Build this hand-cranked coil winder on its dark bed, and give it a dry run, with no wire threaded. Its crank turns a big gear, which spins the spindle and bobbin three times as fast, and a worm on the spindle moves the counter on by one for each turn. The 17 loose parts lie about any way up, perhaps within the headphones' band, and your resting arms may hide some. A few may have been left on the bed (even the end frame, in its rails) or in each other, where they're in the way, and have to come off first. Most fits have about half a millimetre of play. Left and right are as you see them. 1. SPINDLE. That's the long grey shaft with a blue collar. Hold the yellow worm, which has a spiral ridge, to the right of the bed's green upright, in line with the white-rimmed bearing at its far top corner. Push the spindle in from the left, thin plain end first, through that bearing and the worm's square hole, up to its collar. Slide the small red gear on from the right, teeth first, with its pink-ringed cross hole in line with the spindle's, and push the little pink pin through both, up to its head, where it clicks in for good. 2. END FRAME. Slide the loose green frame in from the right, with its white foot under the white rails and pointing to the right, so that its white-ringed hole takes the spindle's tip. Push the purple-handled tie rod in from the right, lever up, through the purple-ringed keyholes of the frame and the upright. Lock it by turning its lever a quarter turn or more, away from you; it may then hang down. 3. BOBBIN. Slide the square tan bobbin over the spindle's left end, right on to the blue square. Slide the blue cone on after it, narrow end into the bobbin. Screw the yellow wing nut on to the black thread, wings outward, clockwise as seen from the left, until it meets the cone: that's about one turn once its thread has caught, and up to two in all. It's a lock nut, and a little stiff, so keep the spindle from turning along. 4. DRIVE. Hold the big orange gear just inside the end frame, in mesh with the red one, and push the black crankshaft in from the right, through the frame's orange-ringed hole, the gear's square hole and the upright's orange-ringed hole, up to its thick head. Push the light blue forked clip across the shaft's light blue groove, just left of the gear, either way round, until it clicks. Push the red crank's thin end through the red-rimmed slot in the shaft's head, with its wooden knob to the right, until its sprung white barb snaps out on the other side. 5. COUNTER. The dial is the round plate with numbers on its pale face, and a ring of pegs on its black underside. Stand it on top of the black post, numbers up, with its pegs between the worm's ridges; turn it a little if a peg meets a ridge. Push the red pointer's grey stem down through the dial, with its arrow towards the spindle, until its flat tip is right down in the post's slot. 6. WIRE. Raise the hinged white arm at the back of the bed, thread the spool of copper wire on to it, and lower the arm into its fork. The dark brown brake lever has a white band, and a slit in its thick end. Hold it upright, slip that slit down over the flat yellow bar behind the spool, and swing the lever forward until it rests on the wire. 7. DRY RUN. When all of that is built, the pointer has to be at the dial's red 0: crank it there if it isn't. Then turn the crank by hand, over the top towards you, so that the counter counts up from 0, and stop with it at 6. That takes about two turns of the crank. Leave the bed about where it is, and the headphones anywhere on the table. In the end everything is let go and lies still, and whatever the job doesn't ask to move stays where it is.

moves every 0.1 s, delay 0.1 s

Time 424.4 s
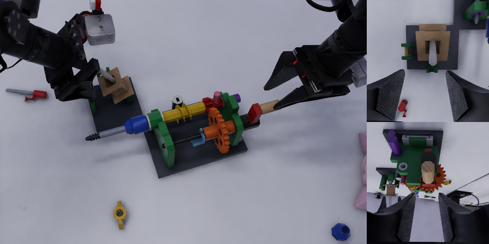C562 R550638336467594494532505405033 L467650352562575523533502406062

L503490489488497531500
L502495490489496527500
L498499490490495522500
L495501490491495518500
L494499492493495516500
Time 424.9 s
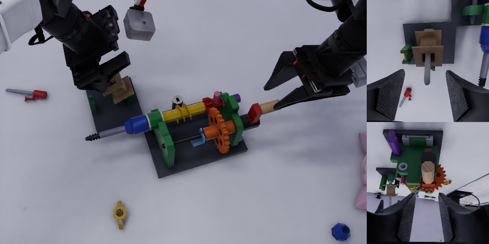C562 R550638336467594494532505405033 L473646352541590515529502404062

L498496495494495514500
L501495495495496513500
L500495495496496511500
L497497494497496509500
L494498493498496507500
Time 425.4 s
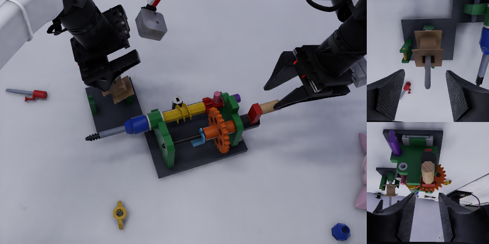C562 R550638336467594494532505405033 L474646352532594511531501405062

L494497495499497506500
L495496496499497506500
L495496496499497505500
L497496497500498504500
L499497498500499503500
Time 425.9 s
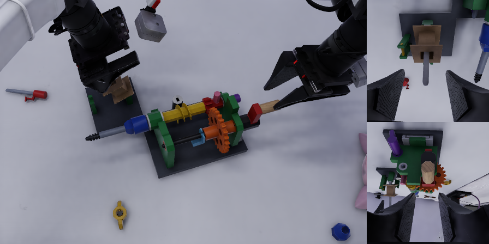C562 R550638336467594494532505405033 L472646351528595510533501406062

L500498499
L500498500
hold
hold
hold
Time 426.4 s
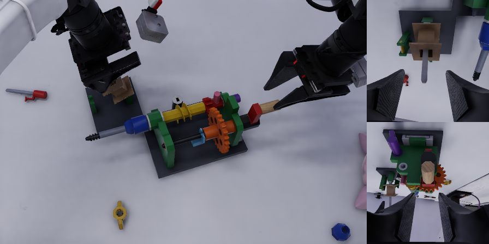C562 R550638336467594494532505405033 L472645351526596511533502406062

hold
L504507502497500506500
L507513502495500511500
L508514502495500512500
L506518496493500512500
L500515493493500511500
L498510497495499510500
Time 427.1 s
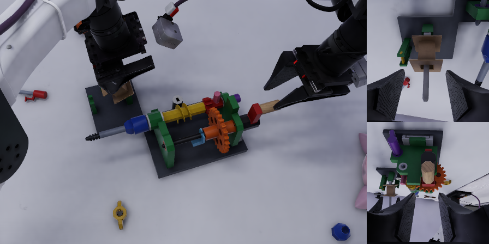C562 R550638336467594494532505405033 L476650353516598507532502405062

L497508497496499509500
L498509496496499507500
L498510495497499505500
L498510496497499504500
L498510497498500503500
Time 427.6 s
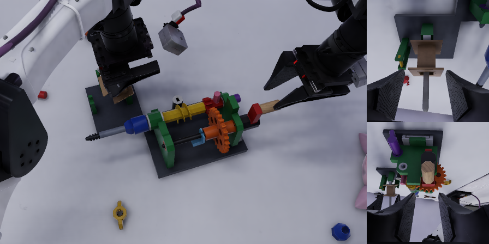C562 R550638336467594494532505405033 L476652353509599504532501405062

L499510497498500502500
L499509497
L499508497
L499508497
L499507497
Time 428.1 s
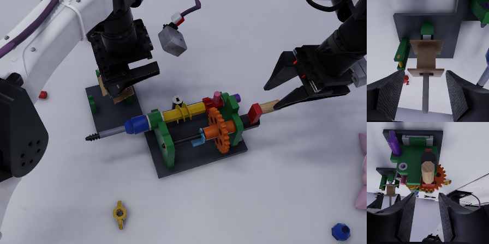C562 R550638336467594494532505405033 L476653353508600504533501406062

L499507497
L500506498
L501503500
hold
hold
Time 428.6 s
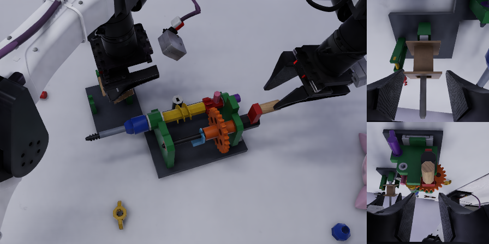C562 R550638336467594494532505405033 L476655352507600502533500405062

hold
hold
hold
L499501499500500500460
L499501499500500500460
L499500500500500500460
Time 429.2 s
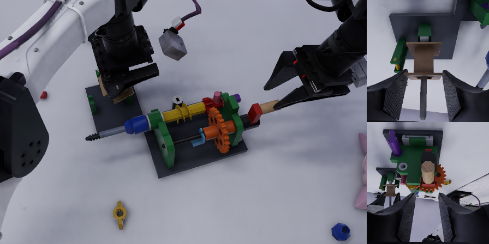C562 R550638336467594494532505405033 L476655352507600502533500405048

L500499500500500500460
L500499500500500500460
L500499500500500500460
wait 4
L495491498501500498490
L490483496502500495490
L484475494503500493490
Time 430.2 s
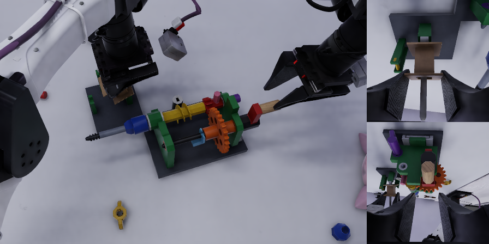C562 R550638336467594494532505405033 L476655352507600503533500405046

L481467492503500490490
L477459492504501489490
L475454494506501488490
L477455494507502488490
L481458493507503488490
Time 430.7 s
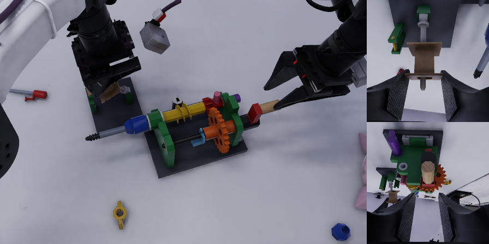C562 R550638336467594494532505405033 L469649349514599503535498406046

L480461492507503487490
L478463490507503485490
L480474488506503480490
L484483488506503475490
L491493486507503471490
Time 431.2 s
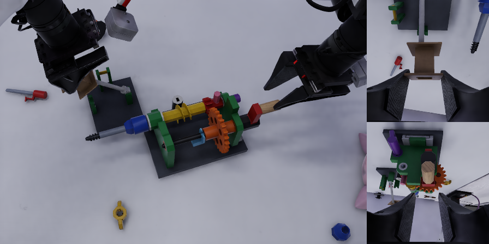C562 R550638336467594494532505405033 L459641344527596505536495407046

L497498487509503469490
L502498488511503469490
L505493490514503469490
L507490492516503470490
L507489492517503471490
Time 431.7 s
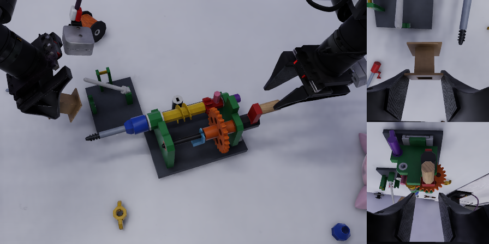C562 R550638336467594494532505405033 L454647335553585506537483409046

L507488491517503473490
L507488491517502474490
L507488489518502475490
L506489487518501475490
L506489486519501476490
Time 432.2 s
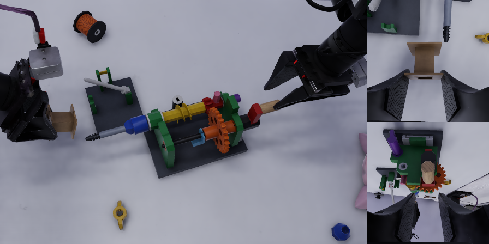C562 R550638336467594494532505405033 L453651327572568514536481408046

L506489487520501476490
L507486494518502481490
L507487497517502484490
L506489500516502486490
L505492496515501487490
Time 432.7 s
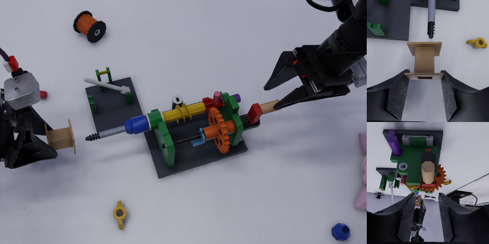C562 R550638336467594494532505405033 L454654320583551522535483408046

L503490498513501489490
L503489501512501491490
L503488504512502492490
L503492502510501493490
L503494500509501493490
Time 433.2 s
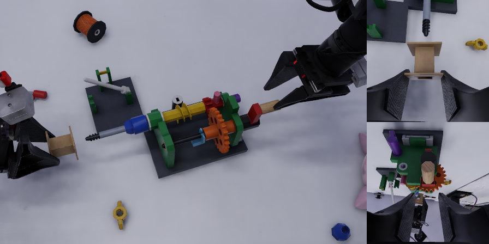C562 R550638336467594494532505405033 L454656318586545525534486407046

L503495500509501494490
L502493501508501494490
L502491503508501494490
L502488503507501494490
L502488502507501494490
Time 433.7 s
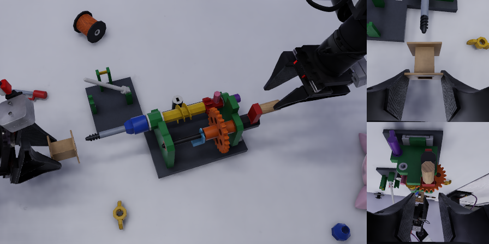C562 R550638336467594494532505405033 L454658317586543526534488407046

L502489501506501494490
L502489501506501495490
L502489501505501495490
L502491501504501497490
L502493501503501498490
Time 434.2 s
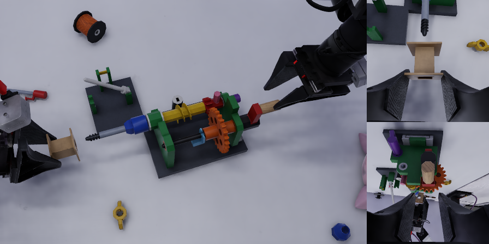C562 R550638336467594494532505405033 L454657318588539527534490406046

L501497500
hold
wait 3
L501502501
L504502502499500499490
L505503504
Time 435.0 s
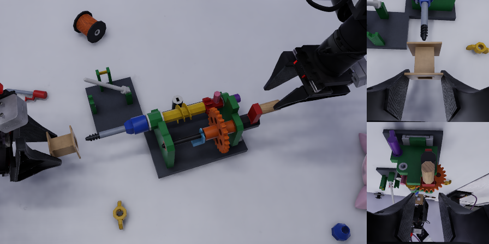C562 R550638336467594494532505405033 L455655318589536528533492406046

L507503504499500497490
L506503503498500497490
L506503501497500498490
L506503500497501498490
L505503499496501499490
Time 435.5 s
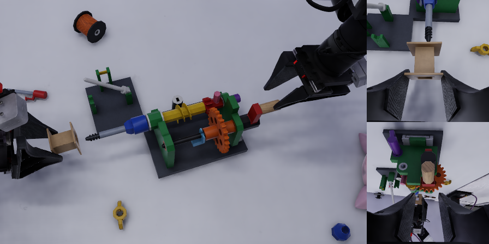C562 R550638336467594494532505405033 L455655320589535530534494406046

L505504498496501499490
L505504498496501499490
L504504498496500499490
L502503499497500499490
L500502500
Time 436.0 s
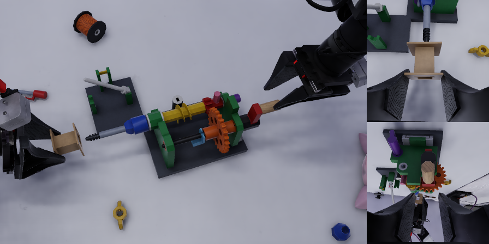C562 R550638336467594494532505405033 L456656320589535528533492406046

hold
hold
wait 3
L502499501
L503499501
L505499502
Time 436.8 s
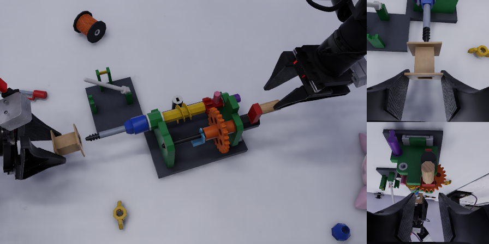C562 R550638336467594494532505405033 L456656320589535528533490406046

L506499501
L507500502
L507499503
L506499504
L506498505
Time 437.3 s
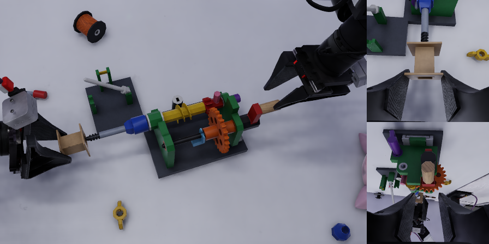C562 R550638336467594494532505405033 L459656320590534527532489406046

L506499505
L506499505
L506499505502498502490
L505499506502498503490
L504499507502498503490
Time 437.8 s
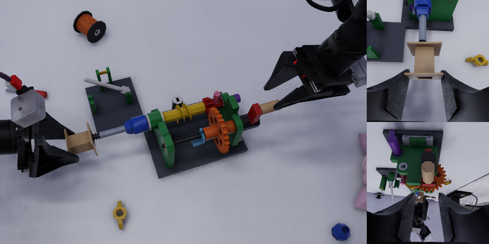C562 R550638336467594494532505405033 L463656320591533526531488406046

L504498508503498503490
L505499508502497503490
L504500507502497504490
L505501507502497504490
L505500507502497504490
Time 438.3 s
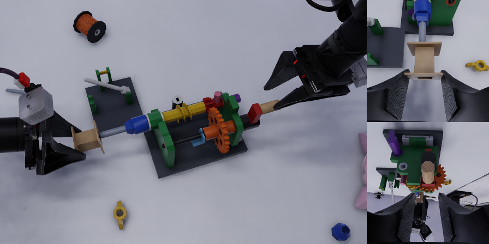C562 R550638336467594494532505405033 L466656321591532525530488405046

L504500507502497504490
L504500507502497503490
L505500508502497503490
L504501507502497503490
L505501508502497503490
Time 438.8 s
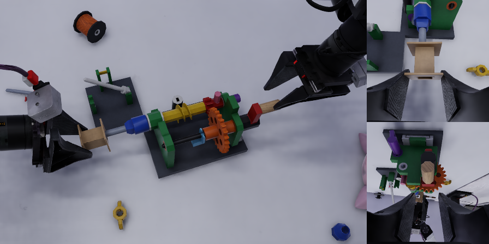C562 R550638336467594494532505405033 L468655322591532525530489405046

L505502507501497503490
L505502507501496503490
L505502508501497503490
L506502508501497503490
L505503508501497503490
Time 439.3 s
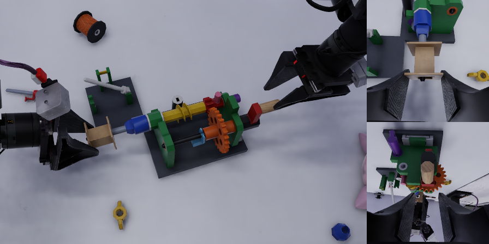C562 R550638336467594494532505405033 L471655323591533525530489405046

L506503508501497503490
L506503508501497502490
L506502508501497502490
L503502507501497502490
L501502506501497502490
